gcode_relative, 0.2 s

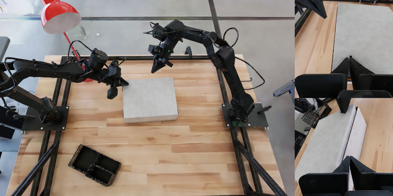R 215 -41 110, -63 52 -57, 77 32 -55, 0. L 146 96 109, 2 -80 -60, -100 -3 1, 0. Camera -253 8 834, 40 -2 -92, -2 -100 1

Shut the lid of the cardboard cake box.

T1 G91 G1 X0.0 Y0.0 Z-0.2 A0.0 B-0.1 C0.0 S0.0
T2 G91 G1 X0.0 Y0.1 Z-2.1 A-0.1 B-1.3 C-0.2 S0.0
